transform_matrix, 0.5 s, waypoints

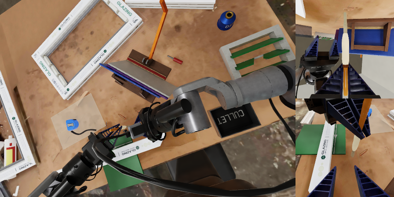R 259 109 104, 0 80 -60, 100 -1 0, 42. L 291 159 158, 41 -83 -39, 89 46 -6, 11. Camera 258 -78 692, 16 17 -97, -39 -89 -22
right matrix: 0.007 1.000 0.002 0.259 0.604 -0.006 0.797 0.109 0.797 -0.004 -0.604 0.104; gripper: 0.042
left matrix: -0.225 0.886 0.406 0.291 0.319 0.461 -0.828 0.159 -0.921 -0.057 -0.386 0.158; gripper: 0.011

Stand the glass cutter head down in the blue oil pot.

right matrix: 0.013 1.000 0.022 0.286 0.551 -0.025 0.834 0.110 0.834 0.001 -0.551 0.120
left matrix: -0.172 0.923 0.343 0.299 0.363 0.383 -0.849 0.147 -0.916 -0.022 -0.401 0.162; gripper: 0.000
